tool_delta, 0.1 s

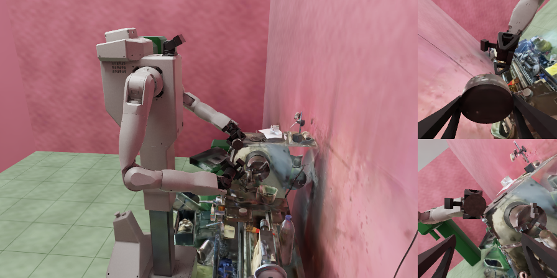R 149 720 1597, 38 -21 90, 76 63 -17, 88. L 170 671 1759, 3 10 -99, -67 74 6, 65. Base. Head 5 60. Camera 1024, 0 34 94, 100 0 0

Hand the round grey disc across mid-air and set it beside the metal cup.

R502490517505508504501 L503500513504503501459 B500500500 E500501
